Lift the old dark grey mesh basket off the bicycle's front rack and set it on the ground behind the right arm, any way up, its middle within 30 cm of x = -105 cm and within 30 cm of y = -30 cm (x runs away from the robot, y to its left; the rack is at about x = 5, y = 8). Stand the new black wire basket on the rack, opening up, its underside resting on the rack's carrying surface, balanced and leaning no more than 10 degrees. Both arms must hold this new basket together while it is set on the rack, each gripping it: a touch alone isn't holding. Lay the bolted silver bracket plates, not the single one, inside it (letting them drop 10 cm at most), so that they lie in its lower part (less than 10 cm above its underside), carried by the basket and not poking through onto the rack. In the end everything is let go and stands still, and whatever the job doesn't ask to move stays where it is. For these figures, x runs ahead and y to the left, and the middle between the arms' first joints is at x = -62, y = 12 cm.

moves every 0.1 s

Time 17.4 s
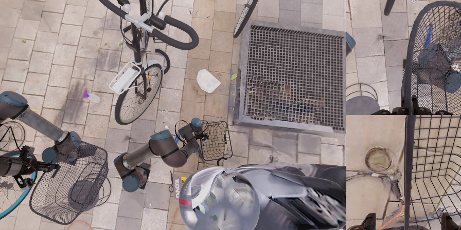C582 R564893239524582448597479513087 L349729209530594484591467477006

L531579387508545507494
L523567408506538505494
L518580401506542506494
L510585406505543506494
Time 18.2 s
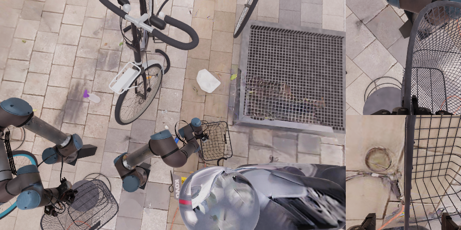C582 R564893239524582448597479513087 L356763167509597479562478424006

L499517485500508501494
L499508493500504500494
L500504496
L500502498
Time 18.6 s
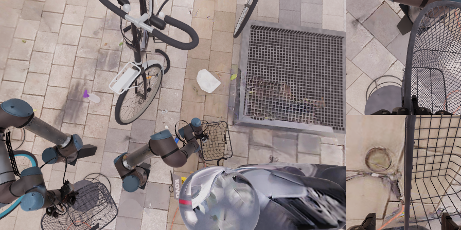C582 R564893239524582448597479513087 L355766164508597479558478421006

hold
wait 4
L502501497
L508505489501499500494
L517512475502498499494
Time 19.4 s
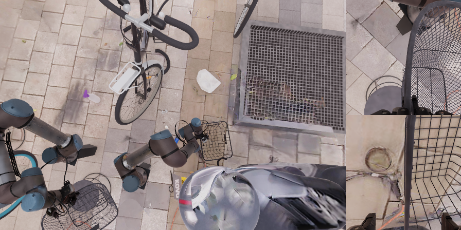C582 R564893239524582448597479513087 L356767163508597479558478421006

L528521459503497498494
L538532441504496497494
L547546425505494497494
L552562412505493496494
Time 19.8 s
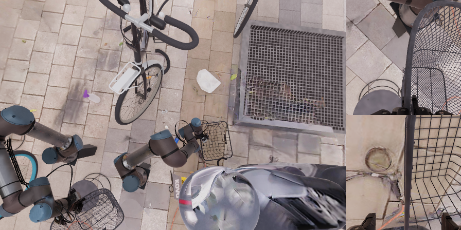C582 R564893239524582448597479513087 L363773153510598482559480422006

L556579401506493495494
L543565422505494496494
L542579418505494495494
L540593415505494494494
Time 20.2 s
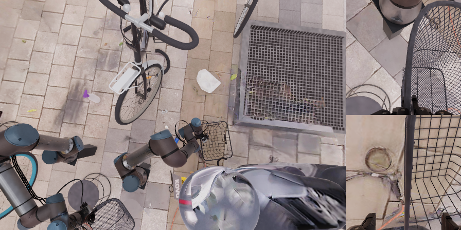C582 R564893239524582448597479513087 L376792130515598488563481425006

L531577433504495495494
L530595427505494494494
L527611427505494493494
L521592442504495494494
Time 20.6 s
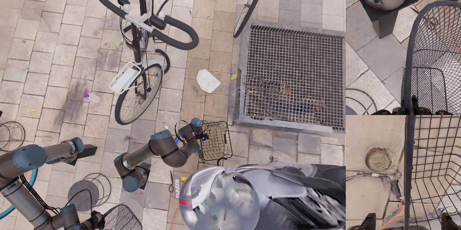C582 R564893239524582448597479513087 L384814112520598493566481427006

L519609441504494493494
L515622444504494492494
L510599457503495494494
L507612460503495493494
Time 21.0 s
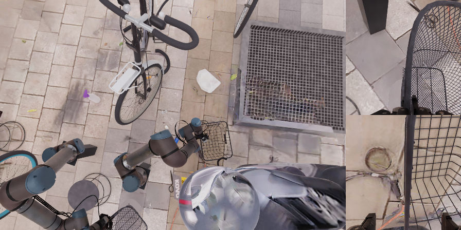C582 R564893239524582448597479513087 L387840099526597498568480429006

L503620467503495493494
L500629472503494492494
L499603480502495494494
L497601487502496493494
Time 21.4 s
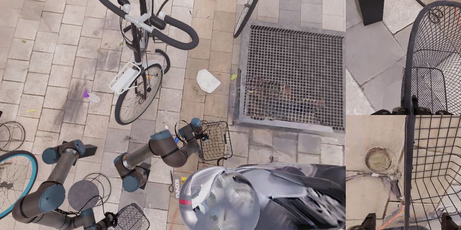C582 R564893239524582448597479513087 L388868092531595501570478432006

L495594493502496494494
L494590497502497494494
L494579500501497495494
L495561501501498496494
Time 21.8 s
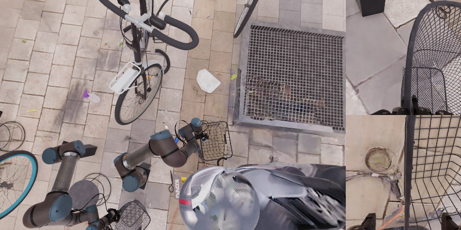C582 R564893239524582448597479513087 L387890091536593503570475433006

L496540501500498497494
L498523501
L499511500
L500505500
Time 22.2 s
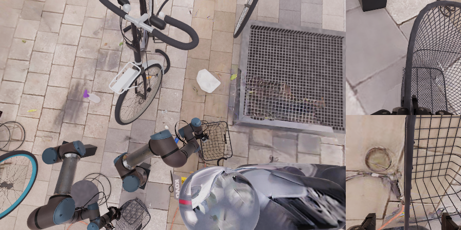C582 R564893239524582448597479513087 L386897091537593504571474434006

L500502500
hold
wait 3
L500505500
L500511500
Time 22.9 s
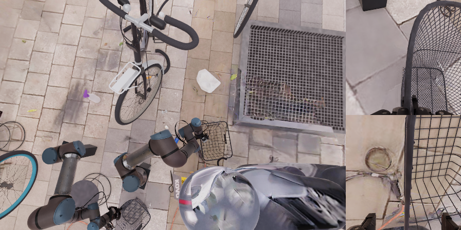C582 R564893239524582448597479513087 L386898091538593504571474435006

L500517500
L500518500
L500514500500500500540
L500509500500500500540
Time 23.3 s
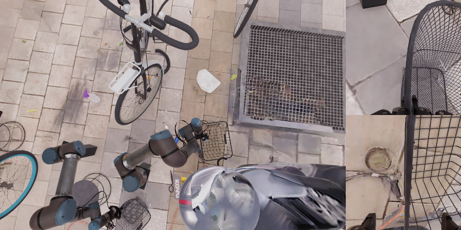C582 R564893239524582448597479513087 L386901091538593504571474435006

L500505500500500500540
L500502500500500500540
L497496501501500500540
L494490501501500500527
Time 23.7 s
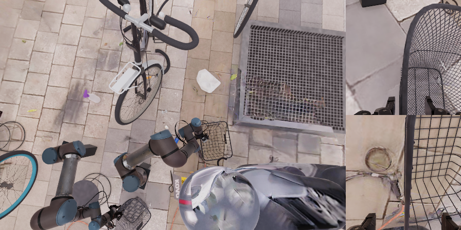C582 R564893239524582448597479513087 L386902091538592504571474435044

L492484500501500500513
L491478500500500500510
L491475499
L491475499
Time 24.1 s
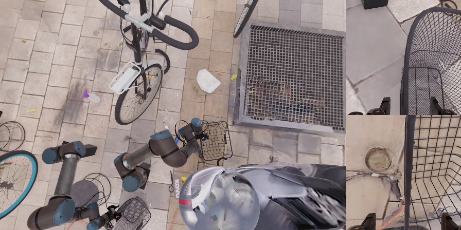C582 R564893239524582448597479513087 L384898091538592504571474435055

L491474499
L492478500
L494483500
L496489500
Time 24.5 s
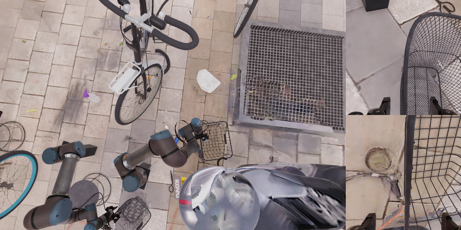C582 R564893239524582448597479513087 L382894090538592504571474435055

L498493500
L499495500
L499496500
L499497501
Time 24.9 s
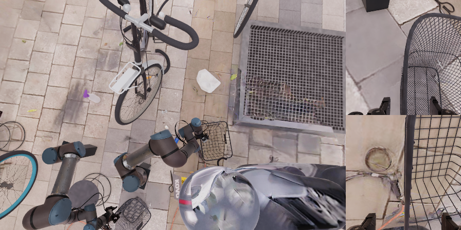C582 R564893239524582448597479513087 L382893090538592504571474435055

L500497501
L500498501
hold
hold
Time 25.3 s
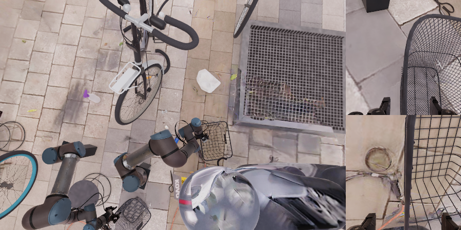C582 R564893239524582448597479513087 L382892091538592504571474435055

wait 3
L501497501
L505488505500499502500
L510472512500498503500
L516453522500496505500
L521434535500495507500
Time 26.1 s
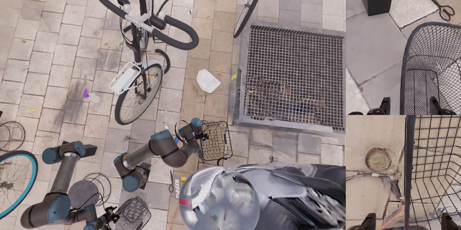C582 R564893239524582448597479513087 L384886093536593505572475436055

L524416549500493509500
L524400564500492511500
L522388579499490513500
L515411565499492510500
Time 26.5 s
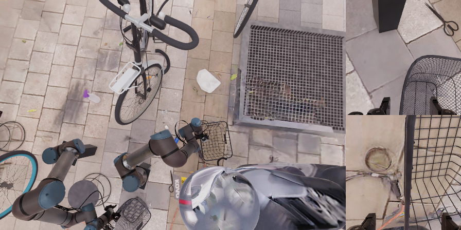C582 R564893239524582448597479513087 L390864106527596506578482440055

L510407577498491511500
L502404588498491512500
L499424573498493510500
L492416587497492511500
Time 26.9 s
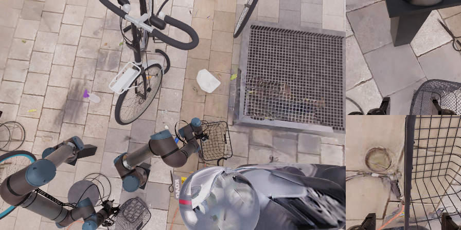C582 R564893239524582448597479513087 L391842125518598507584488446055

L482413598496491511500
L484431580497492509500
L474427591496491510500
L464429597495490510500
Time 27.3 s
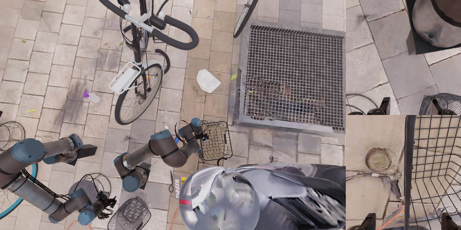C582 R564893239524582448597479513087 L387824146509599505588494453055

L469445578496492508500
L460444584495492509500
L453448585495492509500
L445449587494491509500
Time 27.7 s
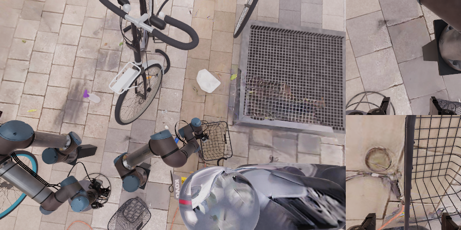C582 R564893239524582448597479513087 L379809166502600501591499459055

L441454584494491509500
L443462575494492508500
L450471561495494506500
L462480544496495505500
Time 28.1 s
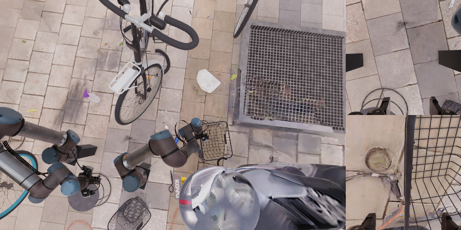C582 R564893239524582448597479513087 L365799185495600496594503465055

L475488528498497503500
L485494516
L492497508
L496499504
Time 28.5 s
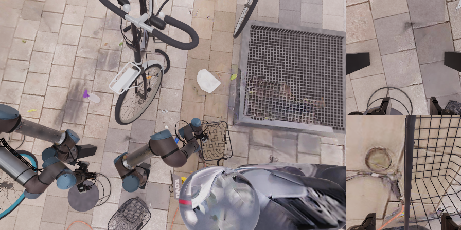C582 R564893239524582448597479513087 L361797190494600494594504467055

L498500502
hold
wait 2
L502499501499499500500
L507494504499495499500
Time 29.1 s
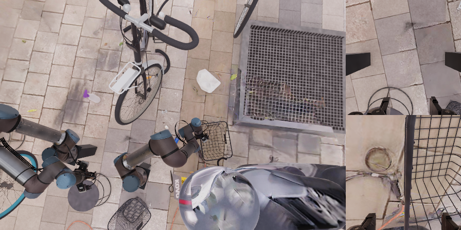C582 R564893239524582448597479513087 L360797191493600494594505468055

L514487509498489498500
L524478517496482497500
L534468526495474496500
L542459538493466495500
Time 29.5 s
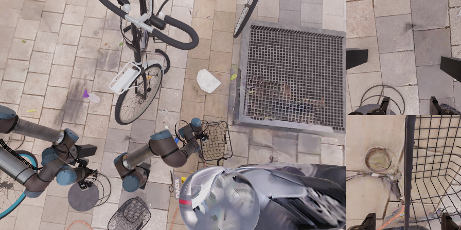C582 R564893239524582448597479513087 L365793194496600491598502480055

L549450550492459494500
L554441565491453493500
L556434580490447492500
L554426597489442490500
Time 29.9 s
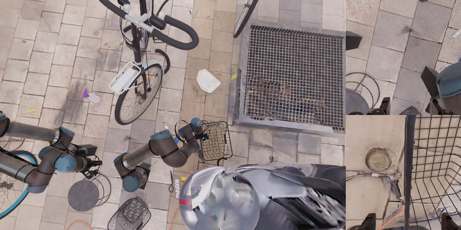C582 R564893239524582448597479513087 L375782206504599485599497512055

L541441579492454492500
L535437592492452491500
L528432605491449490500
L520445586493459492500
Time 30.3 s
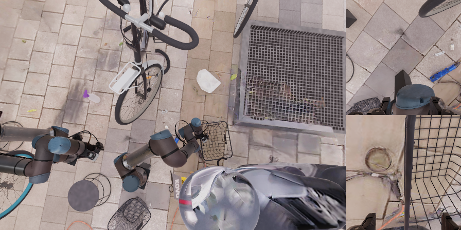C582 R564893239524582448597479513087 L387764230520596483582493556055

L514437603492453490500
L504430617492449488500
L501442596494459490500
L490434612493453489500
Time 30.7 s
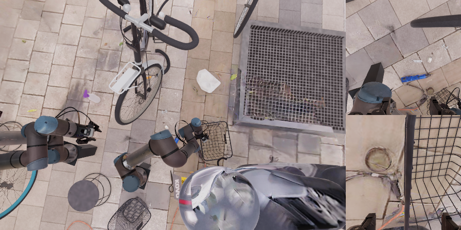C582 R564893239524582448597479513087 L389750255534593487554492584055

L477428622493450487500
L478442599494459490500
L464435610494455488500
L450431615495452487500
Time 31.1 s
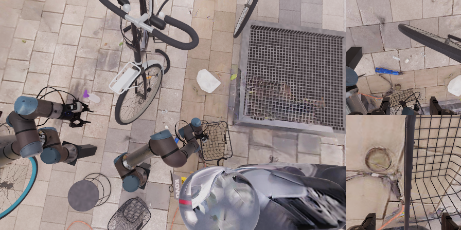C582 R564893239524582448597479513087 L383734281545589497519493598055

L457444592496462489500
L444438598496458488500
L432436598497457487500
L444449577497466489500
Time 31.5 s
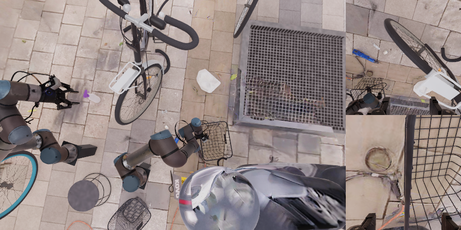C582 R564893239524582448597479513087 L370720305552584512484496599055

L433446578498464488500
L427446574498464488500
L420444572499464487500
L417445567499465488500
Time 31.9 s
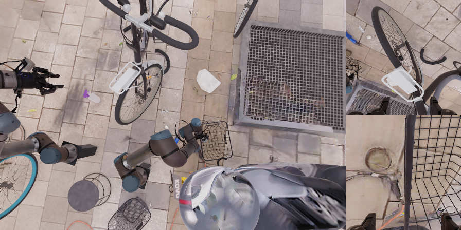C582 R564893239524582448597479513087 L354707323555579526455501589055

L422451557500469489500
L434459544500474491500
L451470531500481493500
L468480520500488495500
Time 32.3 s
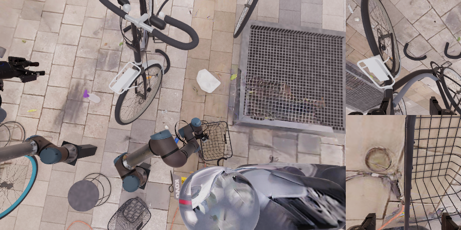C582 R564893239524582448597479513087 L337697335553575538436506577055

L482488512500493497500
L491494506500496498500
L496497504
L499498502
